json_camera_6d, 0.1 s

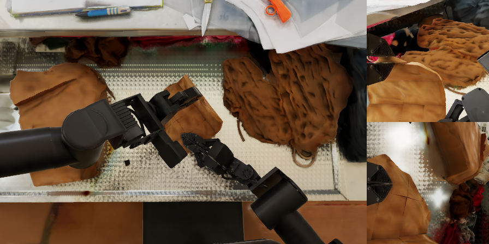R 8 51 923, -69 -40 61, 59 -79 15, 0. L 32 -72 782, 62 -33 71, -52 51 69, 9. Camera 962, 0 -18 -98
{"right": {"position": [0.008, 0.051, 0.923], "rotation": [-0.421, -0.461, -0.781, 0.594, -0.791, 0.146], "gripper": 0.000}, "left": {"position": [0.032, -0.072, 0.782], "rotation": [0.585, 0.798, -0.146, -0.520, 0.507, 0.687], "gripper": 0.009}}

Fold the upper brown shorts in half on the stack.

{"right": {"position": [0.007, 0.051, 0.923], "rotation": [-0.421, -0.461, -0.781, 0.594, -0.791, 0.146], "gripper": 0.000}, "left": {"position": [0.029, -0.069, 0.790], "rotation": [0.584, 0.798, -0.149, -0.528, 0.513, 0.677], "gripper": 0.000}}
